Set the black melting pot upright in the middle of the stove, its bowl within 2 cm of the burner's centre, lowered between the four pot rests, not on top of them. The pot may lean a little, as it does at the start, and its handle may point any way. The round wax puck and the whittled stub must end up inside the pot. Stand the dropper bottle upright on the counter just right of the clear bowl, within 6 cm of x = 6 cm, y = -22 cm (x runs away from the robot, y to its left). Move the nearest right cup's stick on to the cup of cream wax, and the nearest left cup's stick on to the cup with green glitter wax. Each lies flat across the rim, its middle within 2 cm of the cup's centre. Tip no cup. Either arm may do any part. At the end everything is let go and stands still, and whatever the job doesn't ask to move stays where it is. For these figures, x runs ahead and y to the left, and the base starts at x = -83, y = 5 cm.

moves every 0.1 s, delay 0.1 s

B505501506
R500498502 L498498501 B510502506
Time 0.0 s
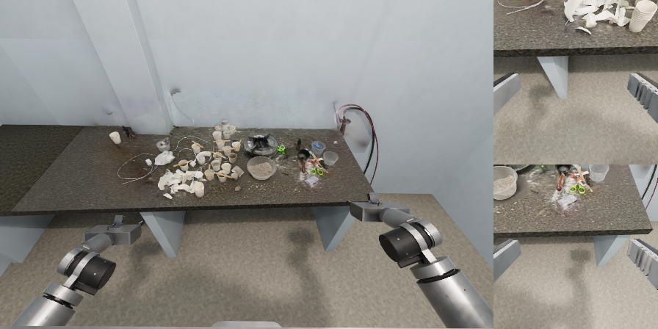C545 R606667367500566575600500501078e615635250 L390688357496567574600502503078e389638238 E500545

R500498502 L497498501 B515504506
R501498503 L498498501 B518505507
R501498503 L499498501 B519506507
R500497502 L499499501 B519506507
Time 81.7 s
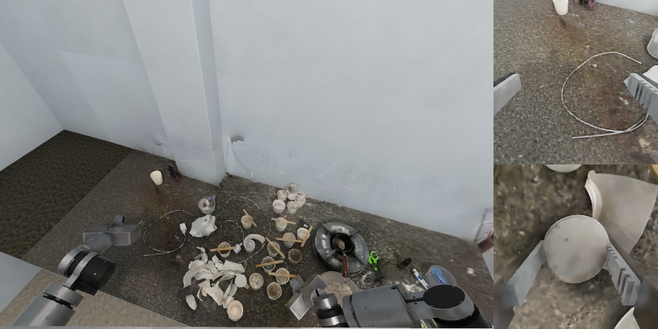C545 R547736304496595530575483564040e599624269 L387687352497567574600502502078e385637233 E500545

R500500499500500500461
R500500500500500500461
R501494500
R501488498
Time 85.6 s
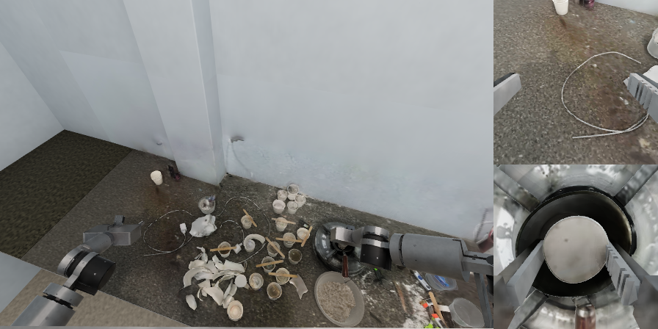C545 R599716346509593535597500476040e626610279 L387687352497567574600502502078e385637233 E500545

hold
hold
hold
R500500500500500500514
R500500500500500500507
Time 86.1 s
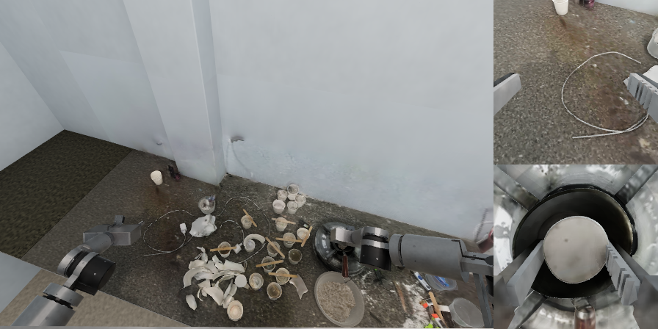C545 R599716346509593535597500476044e626610279 L387687352497567574600502502078e385637233 E500545

hold
hold
hold
hold
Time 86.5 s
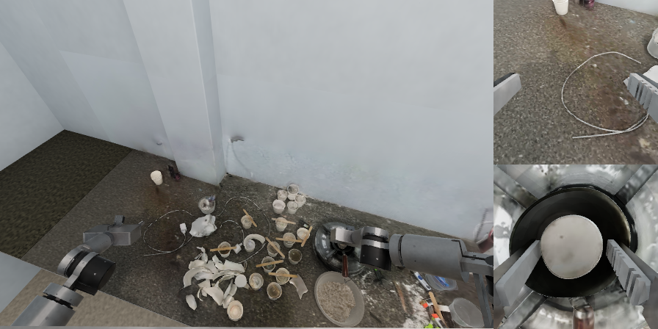C545 R599716346509593535597500476047e627610279 L387687352497567574600502502078e385637233 E500545

hold
R500494499
R500488498
R501487498
R501486498
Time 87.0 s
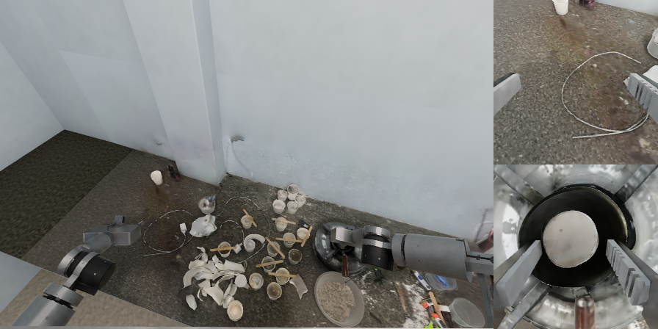C545 R598712345508594534597500476047e629609279 L387687352497567574600502502078e385637233 E500545

R501486498
R501491499
R501491499
R501488498
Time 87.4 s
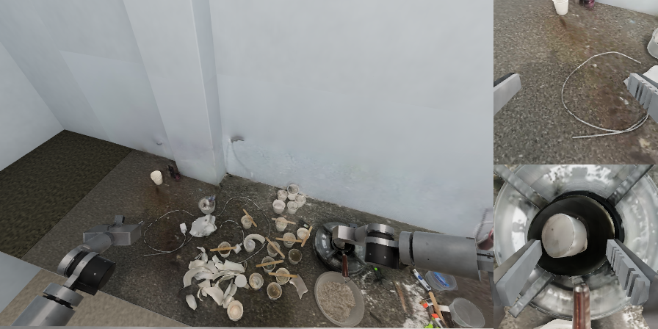C545 R599708344508594534597500476047e632607278 L387687352497567574600502502078e385637233 E500545

R501486499
R501486499
R501486498
R501491499
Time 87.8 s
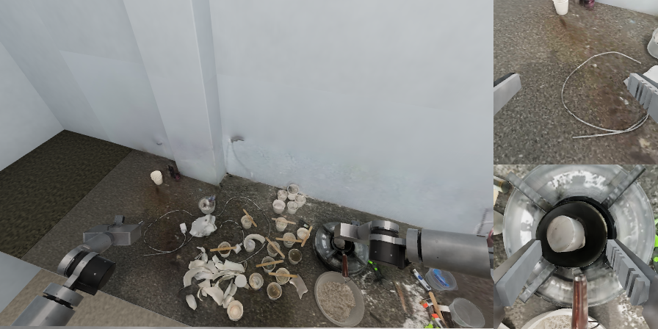C545 R599701343508594534597500477047e635605278 L387687352497567574600502502078e385637233 E500545

R501497500
hold
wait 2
R504501500500501500500e501500500
R515503502502504499500e505500497
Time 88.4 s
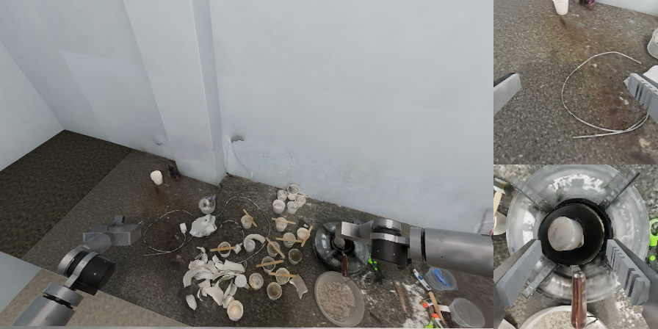C545 R599701343509593535597500476047e637604278 L387687352497567574600502502078e385637233 E500545

R529505504505506497500e509502492
R542507504508507496500e514503487
R550508501509508495500e518502483
R555508498510508495500e519502480
